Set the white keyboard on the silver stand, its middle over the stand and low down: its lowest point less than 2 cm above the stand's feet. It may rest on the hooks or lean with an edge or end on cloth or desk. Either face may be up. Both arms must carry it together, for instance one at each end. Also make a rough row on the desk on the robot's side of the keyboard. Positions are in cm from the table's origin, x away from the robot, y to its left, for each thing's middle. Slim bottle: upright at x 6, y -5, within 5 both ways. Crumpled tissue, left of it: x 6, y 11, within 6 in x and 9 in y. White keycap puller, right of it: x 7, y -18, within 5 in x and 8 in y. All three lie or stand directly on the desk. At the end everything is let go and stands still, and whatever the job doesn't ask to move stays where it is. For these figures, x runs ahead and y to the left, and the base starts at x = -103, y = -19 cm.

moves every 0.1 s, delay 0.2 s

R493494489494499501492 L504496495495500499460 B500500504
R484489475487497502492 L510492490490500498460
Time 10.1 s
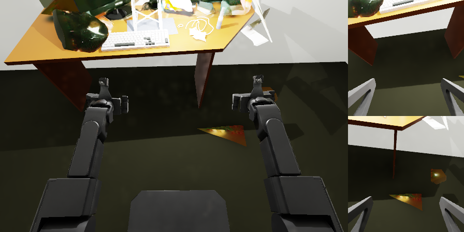C559 R577629353509553584599483499099e583606235 L436631350489554584599515503099e433606233

R483481480492497502500 L512485494495500498460
R483482478492497502500 L513484495495500498460
R479485473487496502500 L514487491490500497460
R482484478491496501500 L515486495494500497475
R480483479491496502500 L517484496495500497495
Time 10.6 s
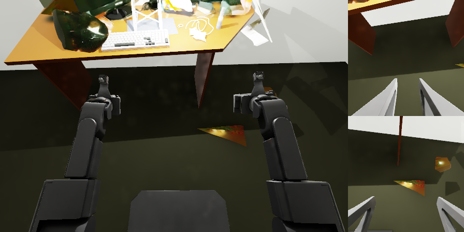C559 R572624342506572569599487506091e583606233 L438629343489570570599514502013e433606233

R479485473487497502500 L519485493492500496500
R480484480492497502500 L517482499496500496500
R477483480491496503500 L518482499495500496500
R476484474487496503500 L519484494492500496500
R478483481492496503500 L519484498495501497500
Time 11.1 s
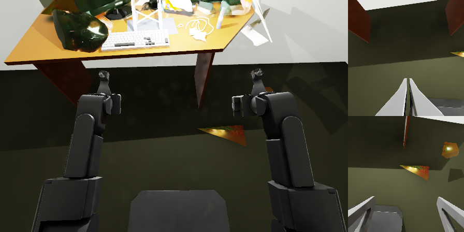C559 R566618330502586552599491511091e586605235 L441625338490581558599511502004e435606235

R475484482492496504500 L520483498495501497500
R475487476488496503500 L520484494491501496500
R497493473487492491500e619406582 L518484498495501497500
R491501465489495493500e564430561 L518485499496501497500
R477507460492495496500e519466533 L519496494492500496500
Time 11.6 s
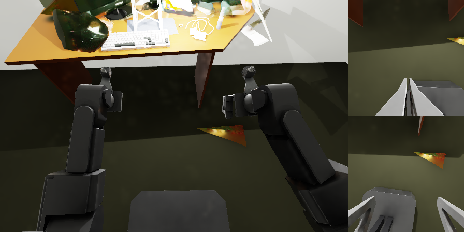C559 R555611323491591540599503514091e602595247 L445620334492589545600508502004e436606239

R477505473496493499500 L517494500497501497500
R488501488498496501500 L513491502
R495499495e503484508 L503489503500503502500e494490505
R489501488e500485512 L491486502499503508500e444463525
R483501480501499498500 L524493492492495489500
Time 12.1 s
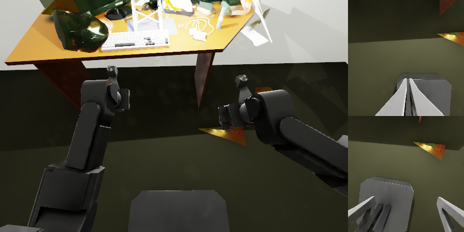C559 R549613313492594532598503517091e615580262 L446617333489591540599513498004e426599246

R474503477505499500500 L503493489490504508500e408421562
R466511470503498502500 L493488493492503508500e440429556
R472512474499497502500e485504508 L506493496496504503500
R476512476499497501500e486501511 L518500493496503500500
R477509482504498499500 L519507487493500497500e503488515
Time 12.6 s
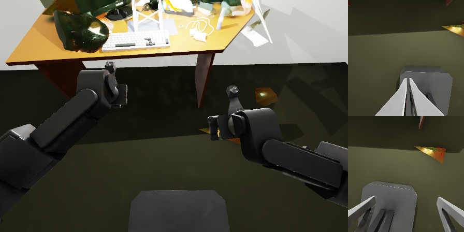C559 R539617304493593537599502515091e610583265 L453614331497596529600502503004e403580263

R470515476503499501500 L521502491494502498500
R475514478 L511497498
R480518477499499500500 L515503496499501498500
R480516480503501499500 L522510491498499496500e509498508
R470523470501499500500 L530514488497499494500e512499510
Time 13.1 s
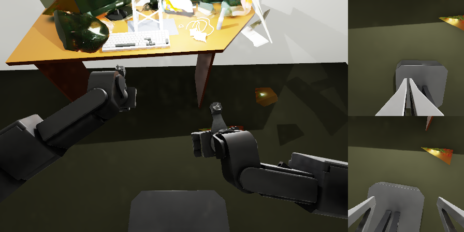C559 R531619299492588547599501515091e600590264 L460617326501598521600498505004e404577269

R476517476e478522468 L523507492498502498500
R481516480500500499500e480521460 L522505496499501496500
R481516481502504500500 L524510496499500496500
R470520474501501501500 L529517491497499495500e517505506
R480513482e480512467 L520516491497499497500e510498508
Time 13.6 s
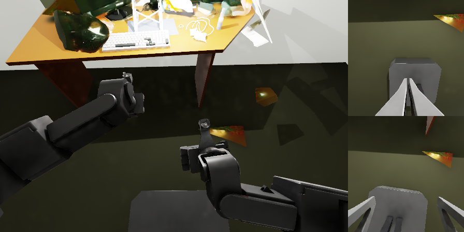C559 R520626289492585551599500514091e591599252 L469622323508598519599491506004e407578271

R481515479500499499500e480511460 L513515493498500500500
R480516478502503500500 L518514496498499497500
R473518475502501500500 L525518493497499496500
R480513481e480504474 L519516492497499497500e514506500
R484512482499499499500e484502474 L513515492496498498500e510502500
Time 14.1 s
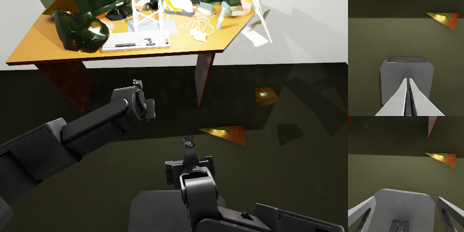C559 R509631282492581558599501512091e581606239 L479629321514598517598485508004e412581272

R487511485500502500500 L509511496
R486510487501501500500 L513511495498499499500
R488508487 L515510494498500498500
R489508485499499499500 L511511492497500499500
R489507486e490498483 L508511493497500499500
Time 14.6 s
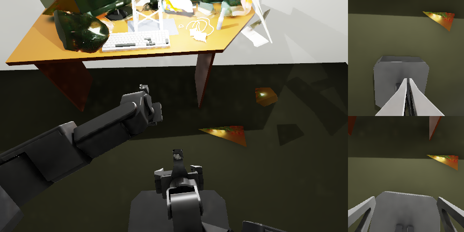C559 R503635278492579561599501512091e574609230 L484633319517597516598481510004e416584272

R489507487e490498483 L509508495
R492506489499501500500 L508508494497499499500
R494505493 L509507495
R493505491 L508507495
R494504491 L507506496
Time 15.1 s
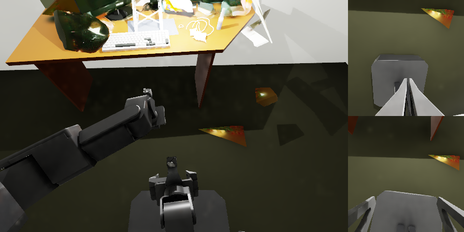C559 R500637274492578562599501512091e571609226 L486635318518597514598480510004e418585271

R496503493e496496492 L505505496
R497502494e497496493 L504504497
R498503494 L504504497
R497501496 L504504497
R498501496 L504504497
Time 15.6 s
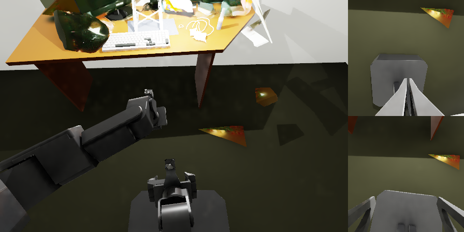C559 R499637273492578562599501513091e570609225 L487636318518597514597480511004e419586271

R498501496 L504504497
R498502496 L504504497
R498502496 L503503497
R498501496 L501501498
R498501496
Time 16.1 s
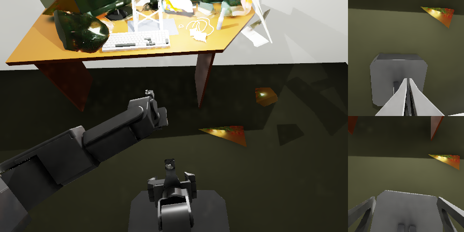C559 R499637273492578562599501513091e570609225 L487637317518597513597480511004e419586271

R498502496
R498501496
R498501496
R498502496
R498502496
R498501496
R498501496
R498502496
R498502496
R498501496
R498501496
R498502496
R498502496
R498501496
R498501496 B505501500
R498502496 B510502500
R498502496 B514504500
R498501496 B518505500
R498501496 B519505500
R498502496 B519505500
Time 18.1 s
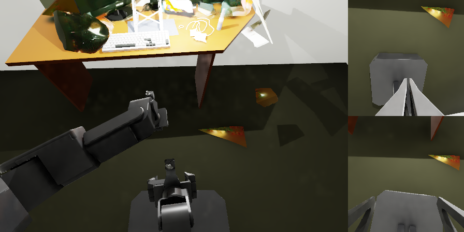C559 R499637274492578562599501513091e570609226 L487637318518597513597480511004e419587272

R498502496 B519505500
R498501496 B519505500
R498501496 B519505500
R498502496 B520505500
R498502496 B520505500
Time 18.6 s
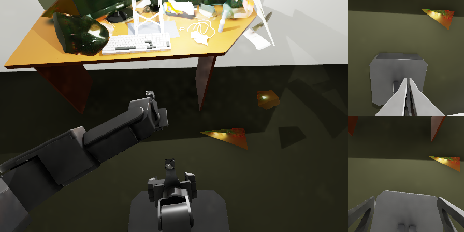C560 R493640272492578562599501511091e563612223 L482640316519597513597480510004e414589271

R498501496 B520505500
R498501496 B520506500
R498502496 B519506500
R498502496 B519506500
R498501496 B519505499
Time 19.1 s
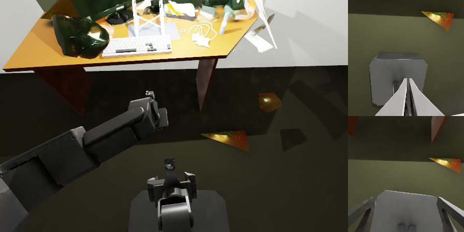C560 R496638272493578562599501511091e566610222 L485638316519597513598480510004e416587270

R498501496 B519505500
R498502496 B519505500
R498502496 B520505500
R498501496 B520505500
R498501496 B520505500
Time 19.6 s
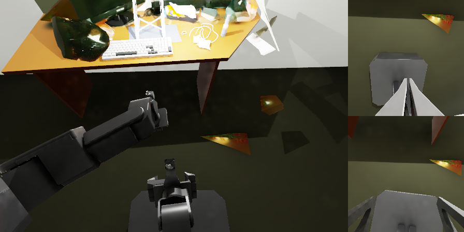C560 R496635273493578562599501511091e566607223 L485635317519597513598480510004e417584272

R498502496 B520505500
R498502496 B519505500
R498501496 B519505500
R498502496 B519506500
R498502496 B519506500
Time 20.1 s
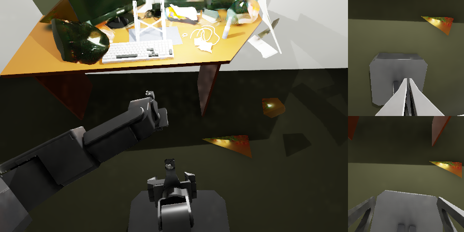C560 R497637273492578562599501511091e567609224 L486637317519597513597480510004e417587272

R498501496 B519506500
R498501496 B520505500
R498502496 B520505500
R498502496 B520505500
R498501496 B519505500
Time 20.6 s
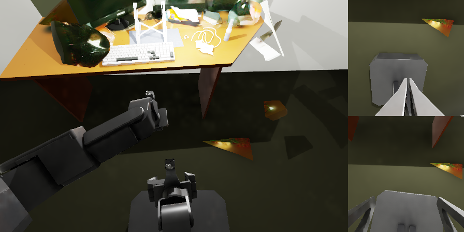C560 R498638272492578562599501512091e568609223 L487637316518597513597480511004e418587270

R498501496 B519505500
R498502496 B519505500
R498501496 B519505500
R498501496 B519505500
R497502496 B520505500
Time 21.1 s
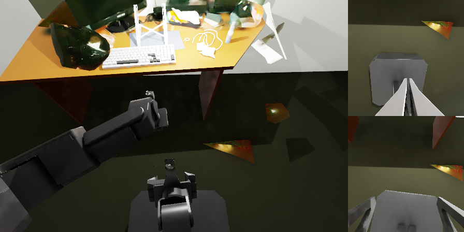C560 R498641273493578562599501510091e567613222 L487641317519597512598480509004e418590272

R498502496 B520506500
R498501496 B520506500
R498501496 B520506500
R498502496 B519505500
R498501496 B519505500
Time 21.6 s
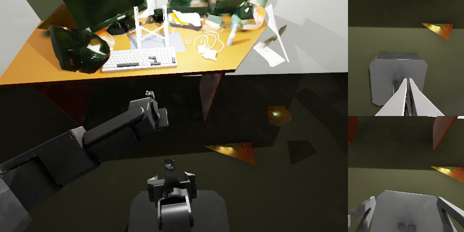C560 R497636275493578562599501511091e567608226 L486636319519597513598480510004e418585274

R498501496 B519505500
R498501496 B519505500
R498501496 B519505500
R498501496 B520505500
R498501496 B520505500
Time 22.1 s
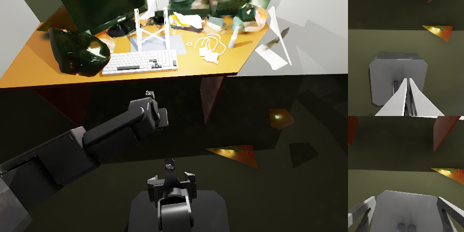C560 R499636272492578562599501512091e569608223 L488636316519597513597480510004e419585271

R498502496 B520505500
R498501496 B519506500
R499501497 B519506500
R499500498 B519506500
R499500498 B519505500
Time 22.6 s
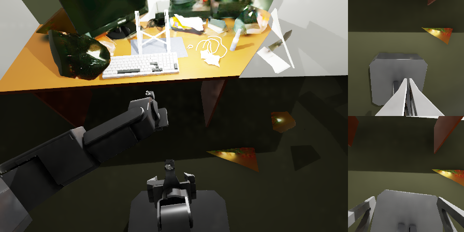C560 R497637272493578562599501511091e567608223 L486636317519597513598480510004e418586272

R499500498 B520505500
R499500498 B520505500
B520505500
B519505500
B519505500
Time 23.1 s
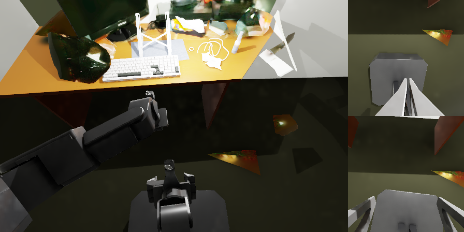C561 R496639270493579561599501510091e566611221 L486639315519597512598480509004e417588271

B519505500
B519505500
B519505500
B520506500
B520506500
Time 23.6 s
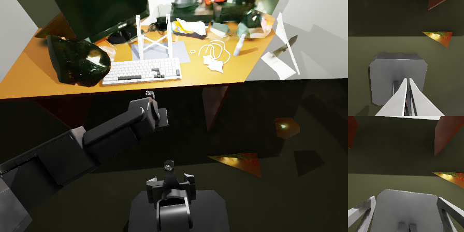C560 R494637272493579561599501511091e564609222 L484637317519597513598480509004e415586272

B520506500
B520505500
B519505500
B519505500
B519505500
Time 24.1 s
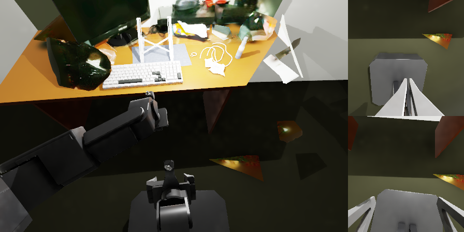C560 R493640270492579561599501512091e563612221 L482640315519597513597480510004e414589270

B519505500
B519505500
B519505500
B519505500
B520505500
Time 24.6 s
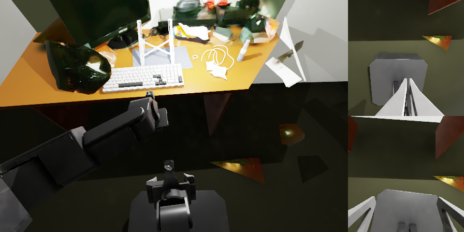C560 R491638276492579561599501511091e561610226 L480638320519597513597480510004e412587275

B520506500
B520506500
B520506500
B519505500
B519505500
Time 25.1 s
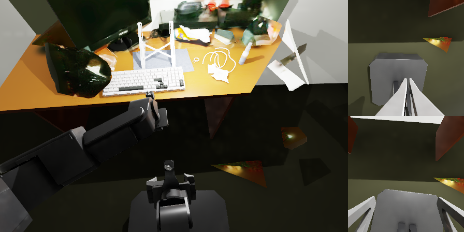C561 R496641271492579561599501512091e566612222 L485640316519597513597480510004e417590270

B519505500
B519505500
B519505500
B520505500
B520505500
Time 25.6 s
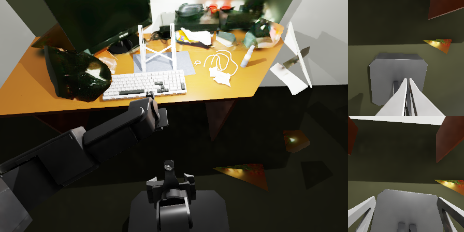C560 R496638270492579561599501512091e566609221 L486637314519597513597480510004e417587269

B520505500
B520506500
B519506500
B519506500
B519505500
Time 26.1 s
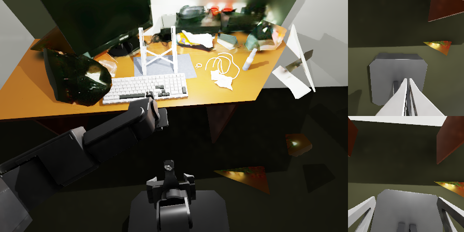C559 R497639273493579561599501511091e567610224 L487638318519597513598480510004e419587273

B519505500
B519505500
B519505500
B520505500
B520505500
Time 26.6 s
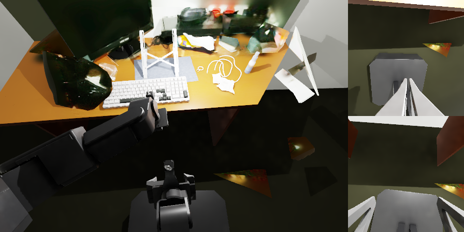C560 R493638273493579561599501511091e563609223 L483637318519597513598480510004e414587273

B520505500
B520505500
B519506500
B519506500
B519506500
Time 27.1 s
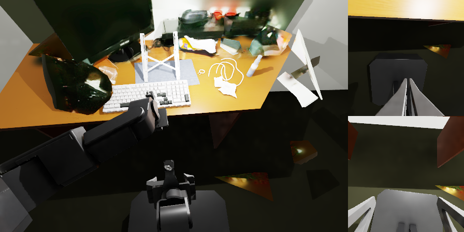C560 R495638272492579561599501511091e565609222 L485637316519597513597480510004e416587271

B519505500
B519505500
B519505500
B520505500
B520505500
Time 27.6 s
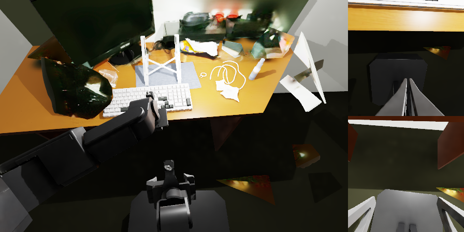C560 R495638271494579561600501510091e565609221 L486637316519597512598480508004e417587272

B520505500
B520505500
B519505500
B519505500
B519505500
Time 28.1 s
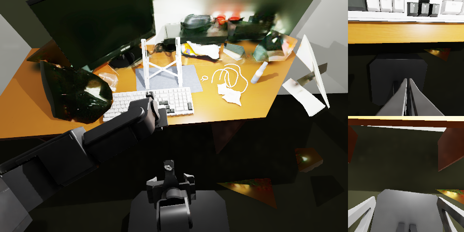C560 R499637271492579561599501511091e569608222 L488636316519597513597480510004e420586270

B519506500
B519506500
B520506500
B520505500
B520505500
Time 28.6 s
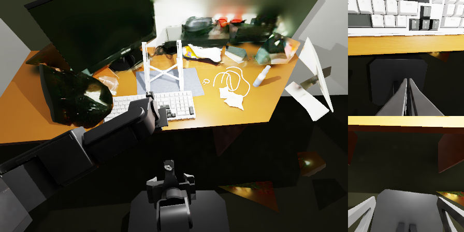C560 R498639275492579561599501512091e568611226 L487639320519597513597480510004e419588275

B520505500
B519505500
B519505500
B519505500
B519505500
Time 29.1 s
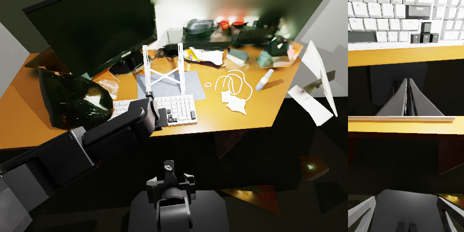C560 R496638272493579561599501511091e566609223 L486637317519597513598480509004e418586272

B519505500
B519505500
B520506500
B520506500
B520506500
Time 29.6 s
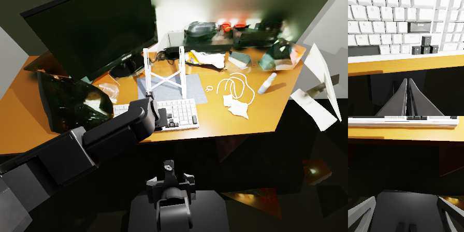C560 R497637272492579561599501512091e567608224 L486636317518597513597480510004e418586272

B520505500
B519505500
B519505500
B519505500
B519505500
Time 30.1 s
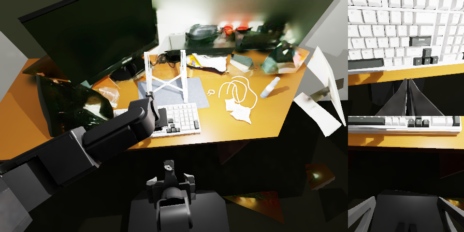C561 R494638272492579561599501511091e564609223 L483637317519597513597480510004e415586272

B519505500
B519505500
B520505500
B520506500
B520506500
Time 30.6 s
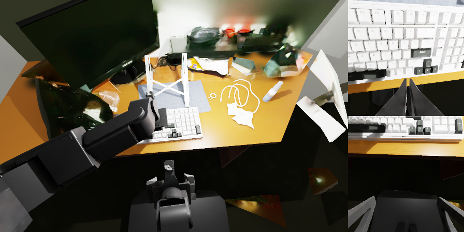C559 R497638273493579561599501511091e567610224 L487638318519597513598480510004e418587273

B520506500
B519505500
B519505500
B519505500
B519505500
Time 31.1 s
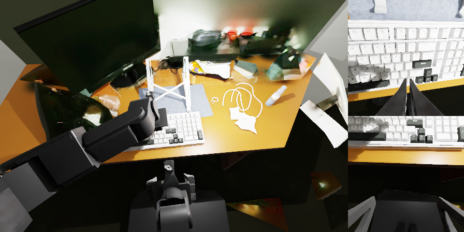C560 R495641269493579561599501511091e565612220 L485640314519597513598480510004e416589269

B519505500
B519505500
B520505500
B520505500
B520505500
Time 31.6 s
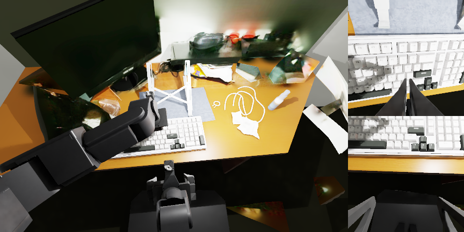C560 R493639272492579561599501512091e563610223 L483638317519597513597480510004e414587272

B520506500
B519506500
B519506500
B519505500
B519505500
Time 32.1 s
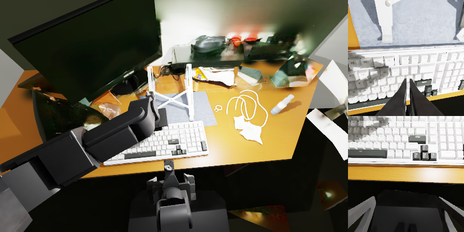C560 R495636272493579561599501511091e565607222 L486635317519597512598480509004e417585272

B519505500
B519505500
B520505500
B520505500
B520505500
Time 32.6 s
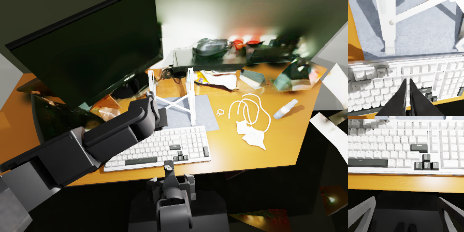C560 R496637273492579561599501512091e566609225 L485637318518597513597480511004e417586272

B520505500
B514504500
B509503500
B505502500
hold
